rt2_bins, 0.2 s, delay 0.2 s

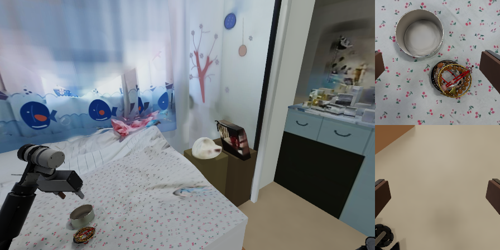R 467 -474 50, 28 0 -96, -2 -100 -1, 74. L 681 495 219, 36 0 -93, -1 -100 0, 74. Base. Camera 117 -1 747, 94 -1 -33, 0 -100 0

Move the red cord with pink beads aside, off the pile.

0 128 128 128 128 128 128 0 126 126 123 131 132 118 139 128 128 128
